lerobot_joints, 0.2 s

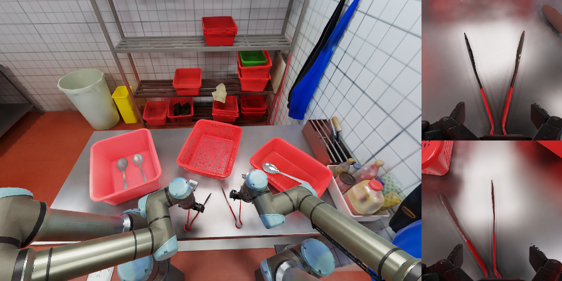R joints 108 -111 144 -133 -92 -149, 263 -116 116, 17 1 -99, -22 -98 -4, 87. L joints 21 -118 150 -127 -84 -225, 247 151 96, 14 -5 -99, -38 -92 -1, 88. Camera -94 53 986, 66 -1 -75, -3 -100 -1
{"right_j1.pos": 108.2, "right_j2.pos": -111.1, "right_j3.pos": 144.1, "right_j4.pos": -133.0, "right_j5.pos": -92.5, "right_j6.pos": -148.9, "right_grip.pos": 100, "left_j1.pos": 21.4, "left_j2.pos": -118.3, "left_j3.pos": 149.7, "left_j4.pos": -127.0, "left_j5.pos": -83.5, "left_j6.pos": -225.2, "left_grip.pos": 100}

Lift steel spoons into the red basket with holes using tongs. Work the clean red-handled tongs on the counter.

{"right_j1.pos": 112.6, "right_j2.pos": -104.9, "right_j3.pos": 144.5, "right_j4.pos": -137.7, "right_j5.pos": -92.5, "right_j6.pos": -158.7, "right_grip.pos": 100, "left_j1.pos": 21.0, "left_j2.pos": -116.2, "left_j3.pos": 150.1, "left_j4.pos": -129.0, "left_j5.pos": -84.3, "left_j6.pos": -229.8, "left_grip.pos": 100}
